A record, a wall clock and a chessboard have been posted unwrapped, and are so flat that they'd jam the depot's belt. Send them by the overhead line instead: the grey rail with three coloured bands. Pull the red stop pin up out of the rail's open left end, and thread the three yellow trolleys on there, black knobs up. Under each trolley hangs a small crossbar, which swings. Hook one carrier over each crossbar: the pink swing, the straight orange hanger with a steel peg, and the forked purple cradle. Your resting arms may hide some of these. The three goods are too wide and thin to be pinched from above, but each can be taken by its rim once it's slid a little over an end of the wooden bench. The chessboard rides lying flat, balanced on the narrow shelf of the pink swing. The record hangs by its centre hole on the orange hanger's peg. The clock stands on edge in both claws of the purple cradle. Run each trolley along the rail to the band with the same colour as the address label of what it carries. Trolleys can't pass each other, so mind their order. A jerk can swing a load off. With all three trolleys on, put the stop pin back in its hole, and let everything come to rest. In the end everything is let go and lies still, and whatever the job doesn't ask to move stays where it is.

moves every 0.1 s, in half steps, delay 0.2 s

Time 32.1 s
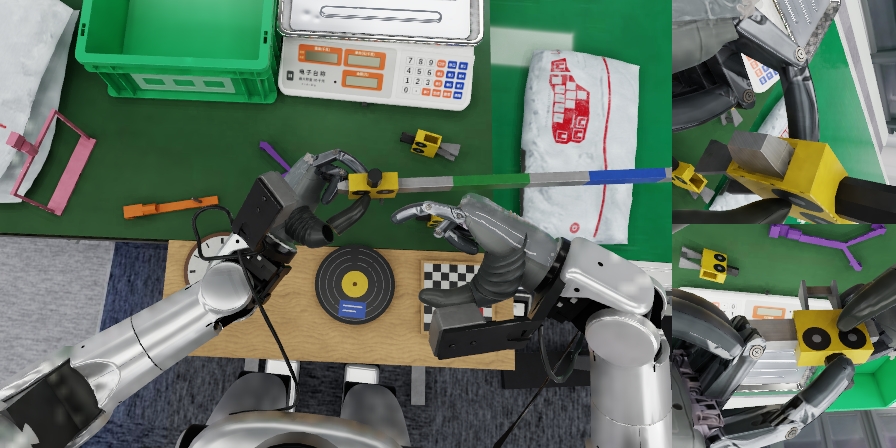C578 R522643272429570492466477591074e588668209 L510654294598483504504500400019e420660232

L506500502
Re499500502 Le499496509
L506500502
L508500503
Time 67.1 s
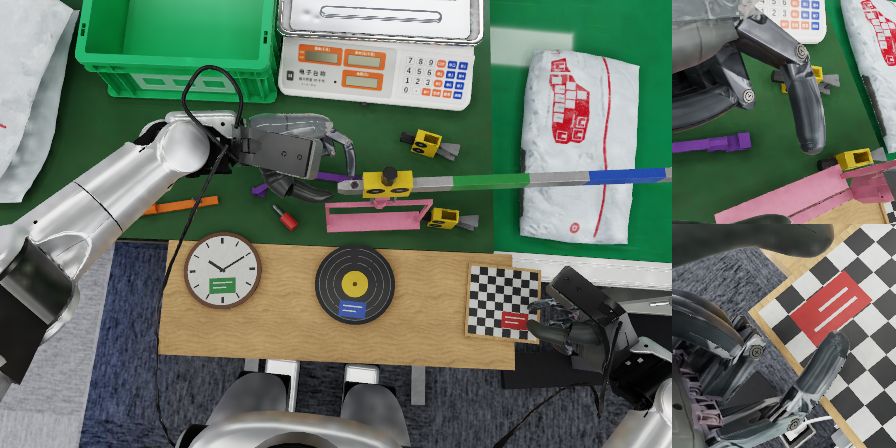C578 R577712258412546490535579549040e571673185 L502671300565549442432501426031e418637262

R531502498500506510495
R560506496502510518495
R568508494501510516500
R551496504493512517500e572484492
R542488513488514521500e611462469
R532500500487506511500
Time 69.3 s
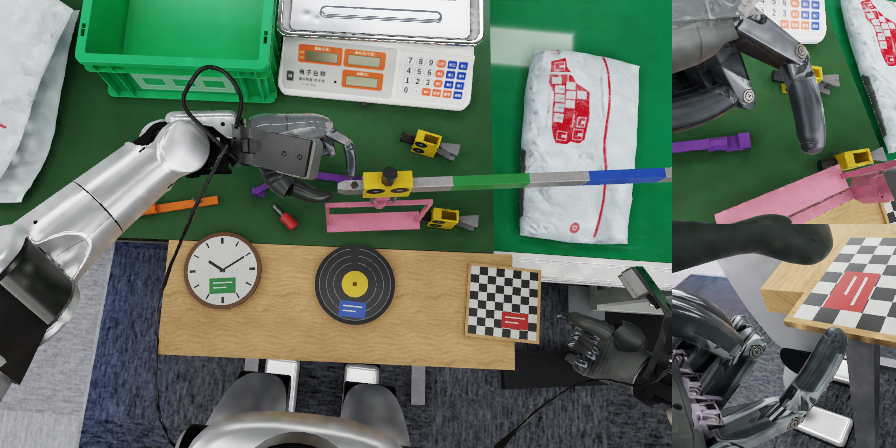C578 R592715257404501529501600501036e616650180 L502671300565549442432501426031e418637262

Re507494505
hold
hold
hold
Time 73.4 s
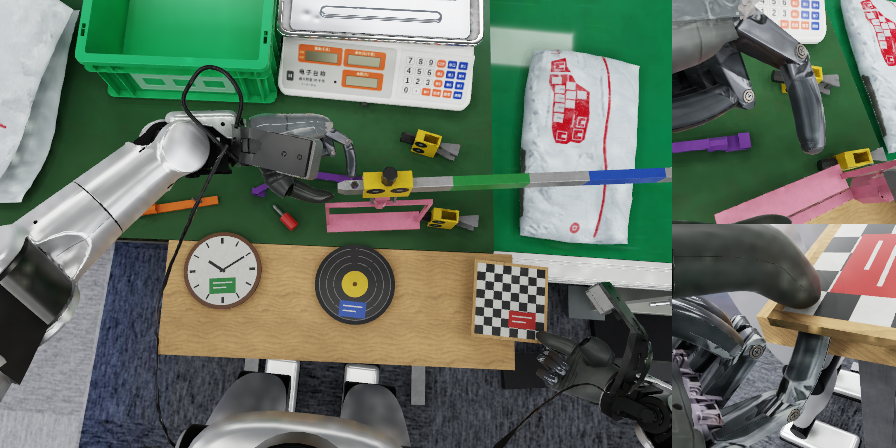C578 R581718252404500527500600500003e616649177 L502671300565549442432501426031e417638262

R477482508501498498499 L481498489509502501500
R455466515500496497499 L461496479519506504500
R441458517501494498499 L447500477523506506500
R463474510 L463502486514502505500
R457480509501494498499e505498513 L473506486514502505505
R442480513500494497499e502504521 L476504483520504507505
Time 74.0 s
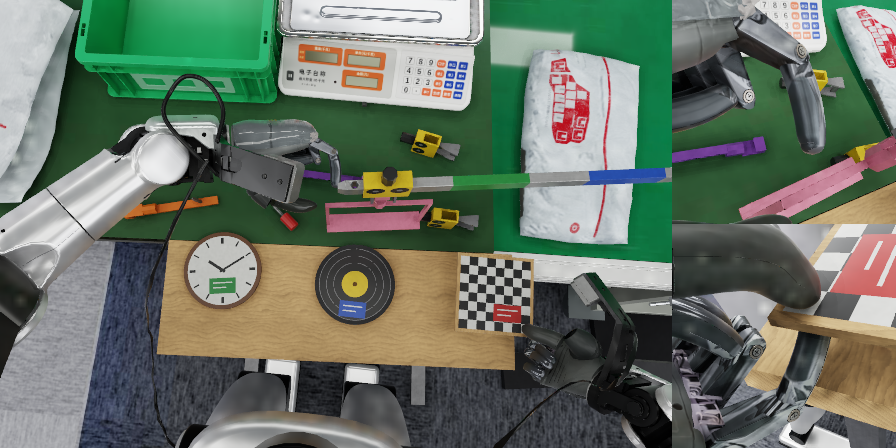C578 R573712254403502525502600500003e616649178 L496669296562557446430509429031e408639261

R433470518504492498499 L472504480523506506500
R456480513503494500499 L481504489514504505500
R451484507503494500499 L487506488514504505509
R438486505502494497499e494510523 L487506483519504504509
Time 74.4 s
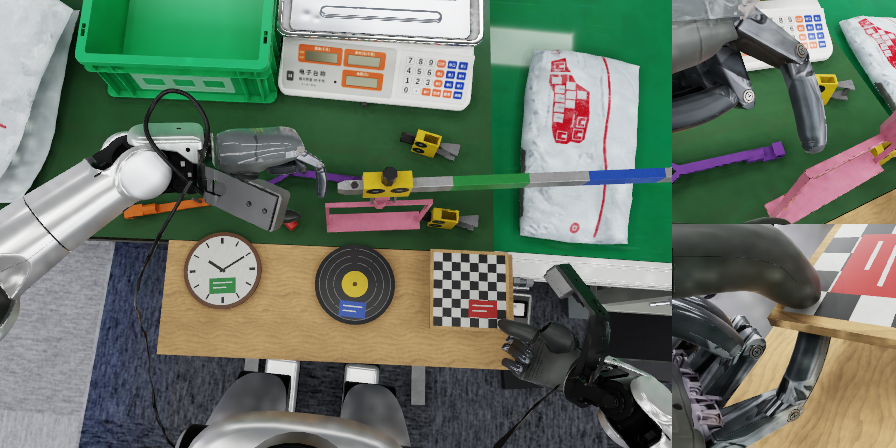C578 R562708256402503521504600500003e616650181 L492670292558566452427515433033e401639259

R422480506502494497499e492514531 L484506481521506505506
R453484508504496498499 L489506487514504505500
R451486510503496500499 L493504490515502503509
R439492510500496497499 L492508487521504505509
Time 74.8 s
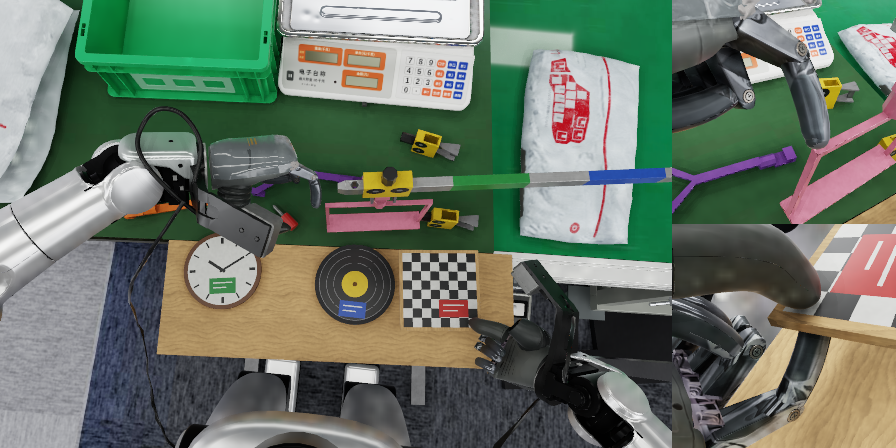C578 R551706257402506518506600501003e614653184 L489671289554573458424521438039e397639258

R420486512501494498499e476526544 L490510483523506506506
R447488512e493510541 L494504491514504505500
R452490522503498500499 L494506491515504503508
R443498528500498497499 L494510488521504505508
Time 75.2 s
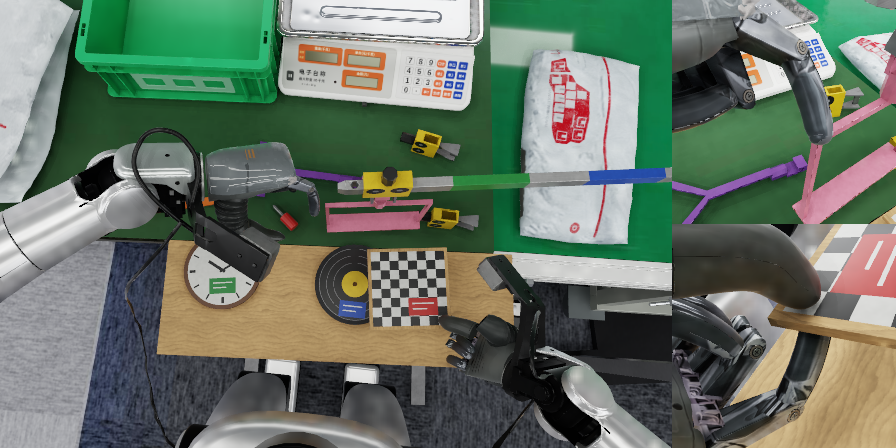C578 R539705258401508515508600500003e610657190 L488672287550580467422526444045e394638257

R431496527 L495510487523504506506
R462494519e485508541 L494516484527506507509
R487496508e505492531 L494520481531508508509e488514482
R505500506 L496526478533508509512e492518477
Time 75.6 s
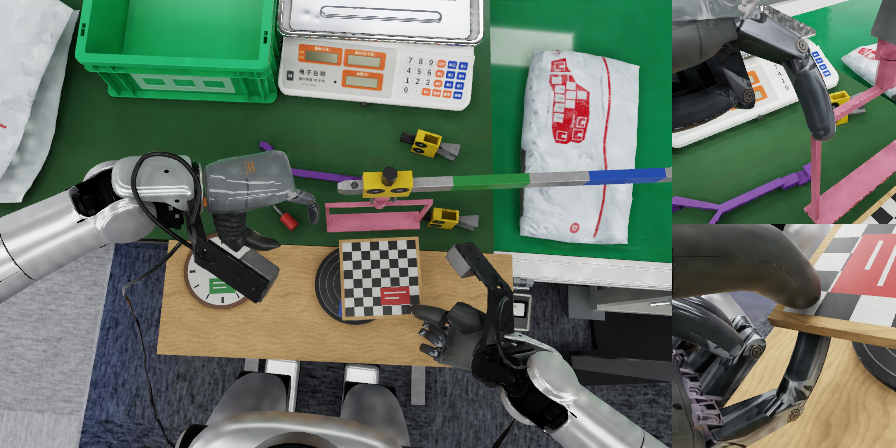C578 R529704261401509514509600499003e605661196 L487674284546586478419531451053e392638256

R502500504 L499530474533508509509
L504536471533508509508
L507536473531508508506
Re506494512 L507526480518506506500e506526477
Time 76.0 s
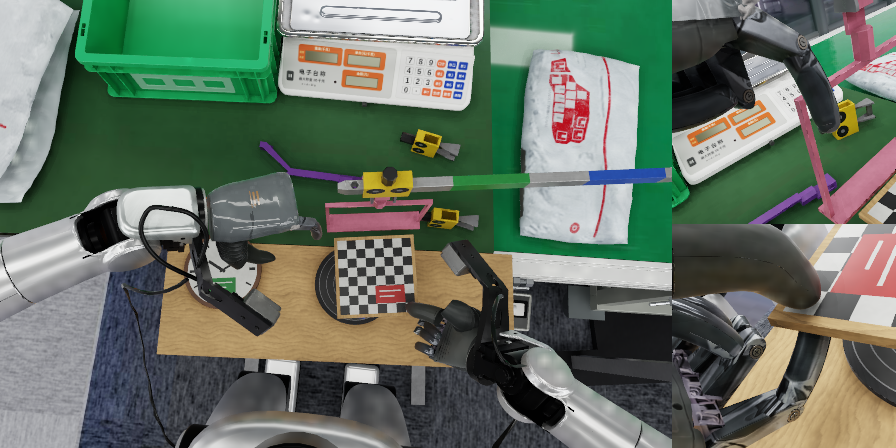C578 R528704262401509513509600500003e606660200 L486679280540592499414537465063e390641252

Re507492515 L510518485512502504500e512528477
R503500502 L514520480509502501500
L514520480508504503500
L511514488508502503500
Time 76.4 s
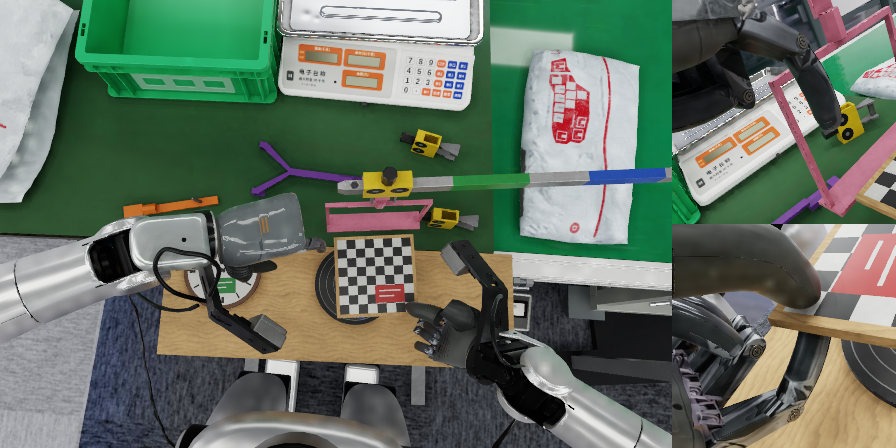C578 R528704262401509514509600500003e607659201 L487685277536593511411537473066e391645249

L509512491506500502500e511520481
L509510491506502502500e511522478
L510512485
L508510489504502501500
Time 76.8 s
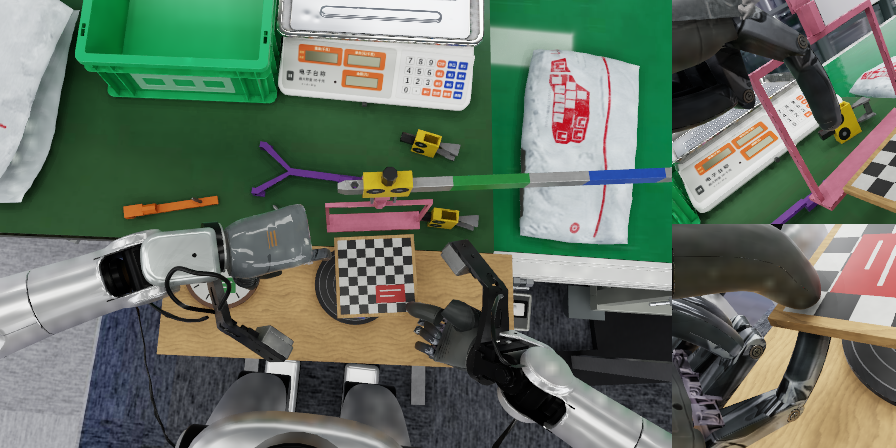C578 R528704262401509514509600500003e607659201 L489688276533593516410537476066e393647247

L505510493506500502500
L506506495
L505500496
L504500498e504508491
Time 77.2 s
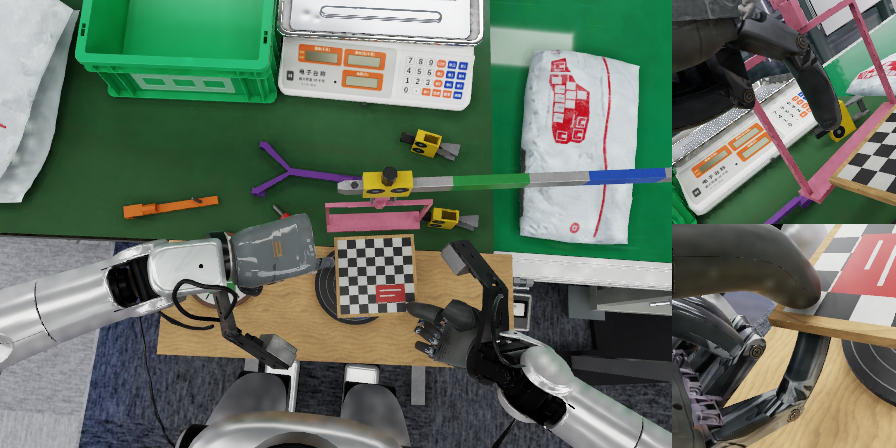C578 R528704262401509514509600500003e607659201 L490690274532593519409536478066e394649245

Le504508491
L503500495
hold
hold
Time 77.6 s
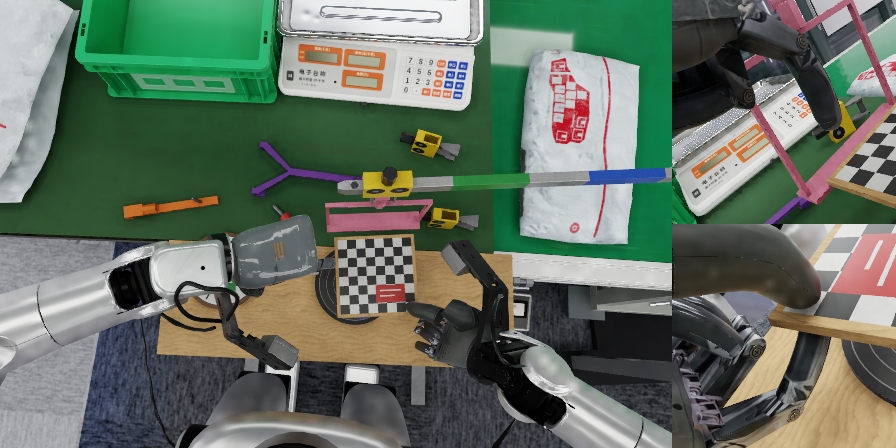C578 R528704262401509514509600500003e607659201 L490690274532593519409536478066e394650244

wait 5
R500500517494500501499
R502500536492500501499
R498494550
R494494553
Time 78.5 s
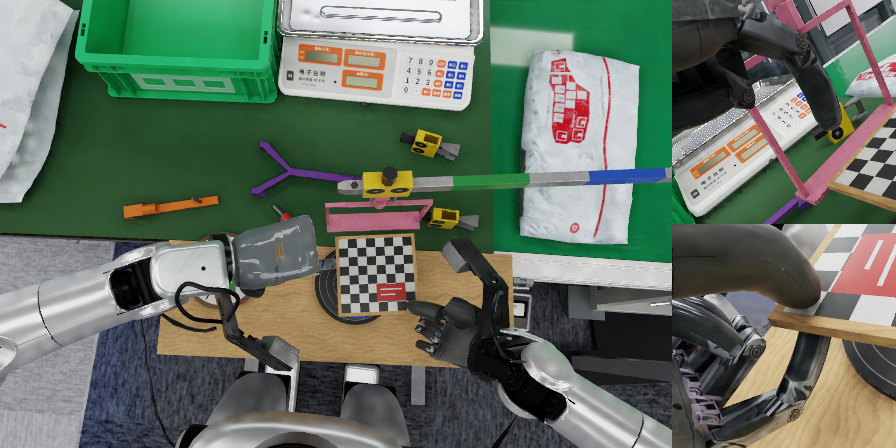C578 R529705264401510513509600497003e606659203 L490690273533593519409536478066e394650244

R493494551
R492494549
R494496533
R493496527
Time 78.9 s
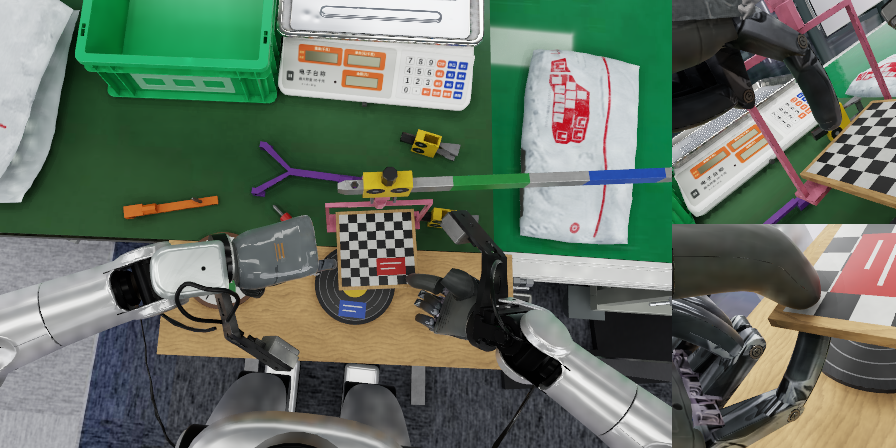C578 R529705274401510513509599496003e604659209 L490690273533593519409536478066e394650244

R494498525
R495496528e496494527
R495496524e498492523
R497494515
